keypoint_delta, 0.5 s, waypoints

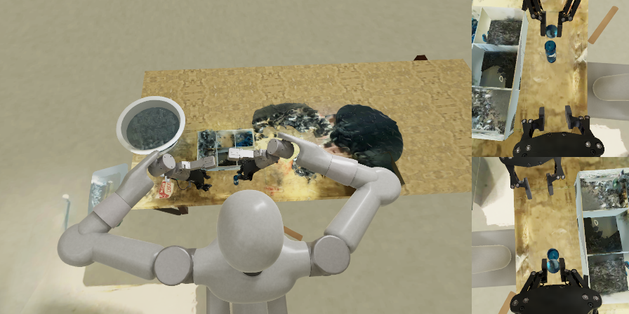R 11 1061 469, -56 83 -2, -4 0 100, 19. L -130 1079 446, 56 82 11, 19 0 -98, 33. Camera 1158, -1 89 46, 100 1 0

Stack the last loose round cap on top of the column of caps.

R484511499499500509499500490 L500500500501500496499500505
